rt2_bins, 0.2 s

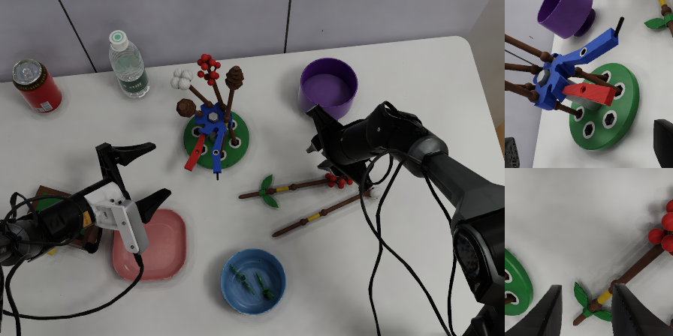R 374 -163 92, 23 35 -91, -79 -48 -38, 30. L 368 124 118, 50 -80 -33, -69 -14 -71, 85. Camera 17 -1 1018, 35 -4 -94, -12 -99 0

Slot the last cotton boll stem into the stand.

0 113 115 120 126 152 116 184 128 128 128 128 128 128 52
